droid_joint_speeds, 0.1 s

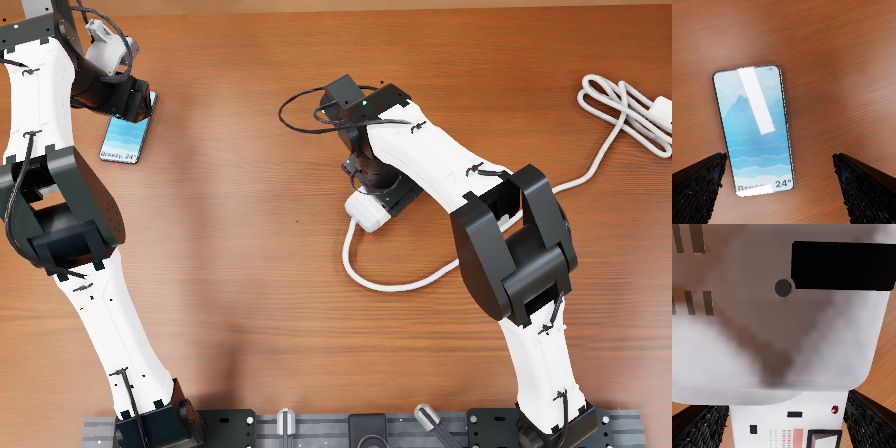R joints 32 130 102 -65 8 80, 370 -46 41, 3 -14 -99, -75 -66 7, 69. L joints 17 143 131 -67 11 33, 514 381 78, 24 -11 -96, -30 -95 3, 72. Camera 20 20 873, 33 2 -94, -1 -100 -2

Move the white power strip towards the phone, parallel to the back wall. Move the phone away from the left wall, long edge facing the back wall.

[0.12, 0.20, 0.28, -0.10, 0.02, 0.28, 0.68, 0.01, 0.04, 0.10, -0.03, -0.08, -0.12, 0.16]
